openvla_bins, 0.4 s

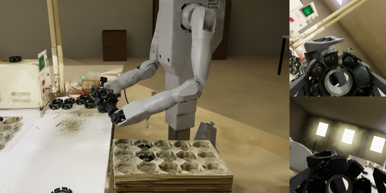R -246 -29 1783, 32 -10 -94, -94 -19 -30, 89. L -244 -4 1770, -47 -62 63, 61 -74 -28, 81. Base. Head 0 63. Camera 858, 0 -94 -34

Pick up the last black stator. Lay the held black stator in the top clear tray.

114 103 175 128 132 128 255 142 148 104 111 132 127 187 128 128 128 128 128
